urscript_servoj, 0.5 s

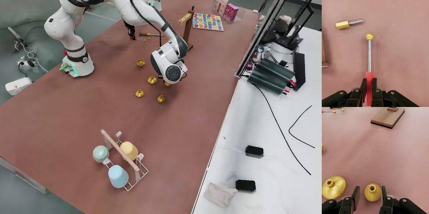R joints 13 38 -16 -98 51 104 -140, 582 -371 93, -26 66 -71, 93 37 0, 41. L joints -69 32 -16 -114 28 138 -126, 110 -44 36, 18 11 -98, 38 -92 -3, 14. Camera 848 -1136 859, -22 56 -80, 89 45 7
servoj([0.2220, 0.6588, -0.2802, -1.7172, 0.8956, 1.8172, -2.4460]) # right
rq_move(137) # right
servoj([-1.2044, 0.5603, -0.2718, -1.9945, 0.4947, 2.4000, -2.1964]) # left
rq_move(215) # left

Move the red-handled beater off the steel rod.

servoj([0.2220, 0.6574, -0.2802, -1.7184, 0.8956, 1.8172, -2.4460]) # right
servoj([-1.2383, 0.6243, -0.2259, -1.9324, 0.5624, 2.4257, -2.2211]) # left
rq_move(254) # left
